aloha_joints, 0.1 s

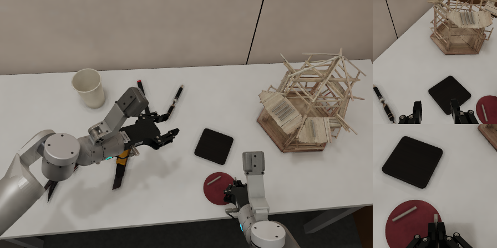R joints 11 21 -33 -117 61 50 -59, 446 -113 59, 70 6 -71, 9 -100 -1, 3. L joints -65 51 70 -94 -64 22 -18, 545 61 195, 51 -74 -44, -82 -57 0, 39. Camera 181 21 870, 48 0 -88, 1 -100 1
[-1.141, 0.892, 1.220, -1.633, -1.113, 0.389, -0.307, 0.54, 0.195, 0.359, -0.575, -2.047, 1.062, 0.866, -1.035, 0.04]

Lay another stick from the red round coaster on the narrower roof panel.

[-1.141, 0.892, 1.220, -1.633, -1.113, 0.389, -0.307, 0.55, 0.152, 0.540, -0.425, -2.156, 1.113, 0.871, -0.912, 0.00]
